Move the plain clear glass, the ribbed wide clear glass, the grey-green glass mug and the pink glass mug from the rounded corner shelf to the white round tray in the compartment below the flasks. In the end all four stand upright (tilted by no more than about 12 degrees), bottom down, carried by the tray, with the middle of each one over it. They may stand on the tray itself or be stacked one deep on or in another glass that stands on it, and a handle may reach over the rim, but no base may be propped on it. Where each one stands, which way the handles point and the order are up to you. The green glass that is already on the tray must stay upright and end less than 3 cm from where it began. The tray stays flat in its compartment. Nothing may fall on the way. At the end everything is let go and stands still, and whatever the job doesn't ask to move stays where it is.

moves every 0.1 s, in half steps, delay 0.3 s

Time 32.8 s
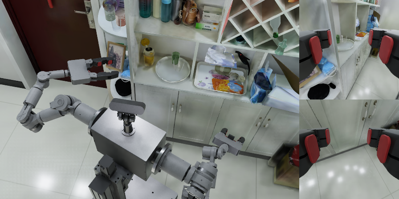C554 R645959501543565562582500443106e569906371 L437859578593518532531505405106e316859479 E522528

R500496500 L451384549500492500500
R500496500 L457388562500490500500
L461392571500490500500e500444571
L473406581500488502500e507448574
L487424586500488502500
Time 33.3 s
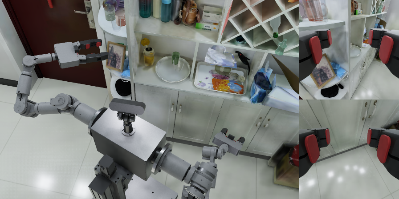C554 R645959501543565562582500443106e569906371 L422828590590517539539504408106e314849490 E522528

L498450580500490500500
L504470571500492500500
L507484547500494500500
L506490531
L503494516
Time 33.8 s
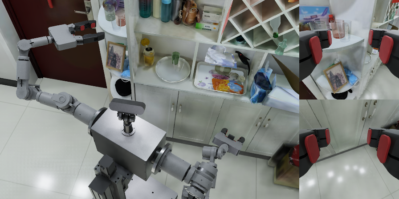C554 R645959501543565562582500443106e569906371 L417810611586518548548505413106e316839508 E522528

R500496502 L501496504
L500496500
R502496500 L500496500
L500496500
hold
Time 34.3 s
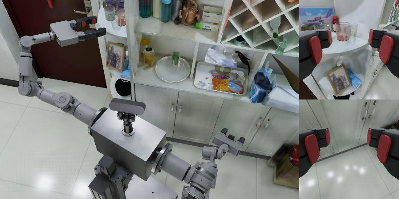C554 R645959501543565562582500443106e569906371 L418808617585517550550505414106e318837513 E522528

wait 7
L507500505
L516504509
L537514519
L551522530
L565528538500498502500
L571528541
R498496500 L560520535
L546512527
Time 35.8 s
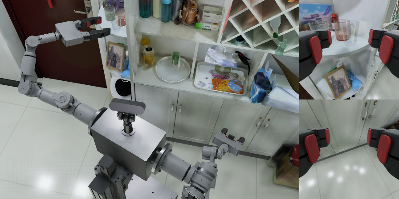C554 R645959501543565562582500443106e569906371 L426812622584518551551505414106e319836514 E522528

L532502518
L523498512
R500496502 L512496508
L503496504
hold
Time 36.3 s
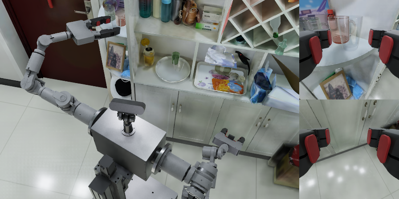C554 R645959501543565562582500443106e569906371 L439816629584518551551506414106e321834519 E522528

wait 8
L502496500
hold
L500496500500500500460
L500496498500500498460
L500496500500500500460
L500496500500500500460
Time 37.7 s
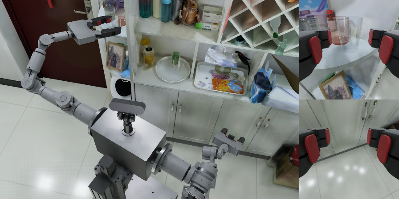C554 R645959501543565562582500443106e569906371 L441816629584518551551505414085e322834520 E522528

L500496500500500500460
L498498500500500500473
L500496500500500500478
L502496500500500500478
L500496500500500500478
